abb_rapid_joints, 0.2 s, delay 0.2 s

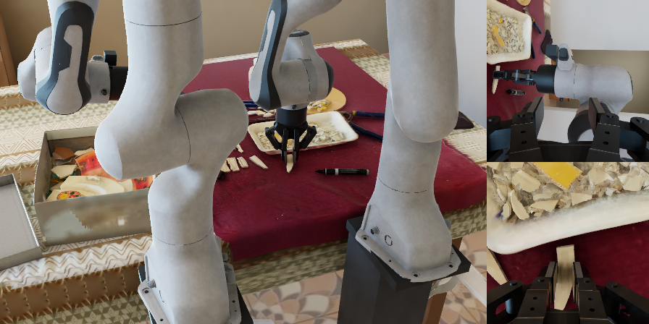R joints 62 11 -35 -163 30 171 -29, 333 -124 30, 2 -2 -100, -30 -95 2, 15. L joints 13 2 12 -147 -63 86 17, 366 146 255, 0 -98 -17, 0 -17 98, 42. Camera -778 377 807, 79 -27 -55, -32 -95 0
T_ROB_R: MoveAbsJ [62.2,10.6,-35.0,-163.1,29.8,171.1,-29.3], vmax, fine, tool0;
T_ROB_R: g_MoveTo 14.9;
T_ROB_L: MoveAbsJ [12.8,1.6,12.5,-147.5,-63.4,86.0,17.5], vmax, fine, tool0;
T_ROB_L: g_MoveTo 41.8;

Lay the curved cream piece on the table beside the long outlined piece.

T_ROB_R: MoveAbsJ [77.8,7.4,-43.9,-161.6,20.6,165.9,0.1], vmax, fine, tool0;
T_ROB_R: g_MoveTo 0.1;
